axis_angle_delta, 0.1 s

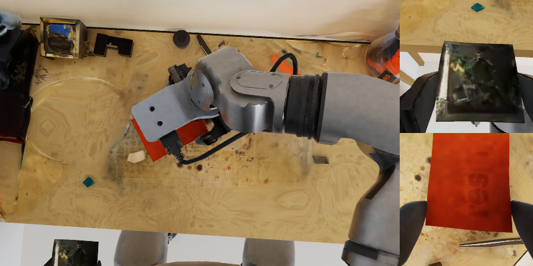R 228 26 81, -17 28 -94, 88 48 -1, 75. L -2 201 31, 80 -6 -59, -5 -100 4, 70. Camera 158 -1 699, 7 1 -100, 0 -100 -1

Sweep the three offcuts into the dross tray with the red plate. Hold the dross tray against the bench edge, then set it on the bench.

right position: 0.0 0.0 0.0; rotation: -0.29 -0.88 0.38 0.1; gripper: 3.4
left position: 0.0 0.0 0.0; gripper: 2.9
